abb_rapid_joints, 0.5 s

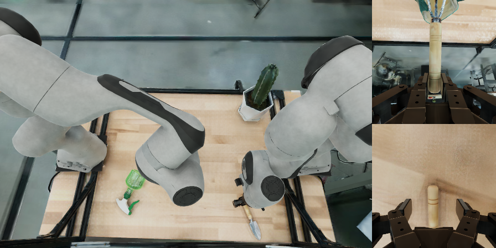R joints 24 18 3 -162 -69 179 119, -196 -234 43, 0 0 -100, 33 -94 1, 62. L joints -32 -4 7 -133 44 94 1, 13 45 309, 79 10 -61, -9 99 5, 16. Camera -309 16 1024, 43 1 -90, 2 -100 0
T_ROB_R: MoveAbsJ [24.3,17.9,3.2,-162.0,-69.2,179.0,119.4], vmax, fine, tool0;
T_ROB_R: g_MoveTo 61.7;
T_ROB_L: MoveAbsJ [-31.9,-4.3,7.4,-133.0,44.0,93.9,1.4], vmax, fine, tool0;
T_ROB_L: g_MoveTo 16.2;

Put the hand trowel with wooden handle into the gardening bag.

T_ROB_R: g_MoveTo 61.9;
T_ROB_L: MoveAbsJ [-32.0,-5.6,7.4,-135.4,43.9,94.5,-0.6], vmax, fine, tool0;
T_ROB_L: g_MoveTo 0.0;
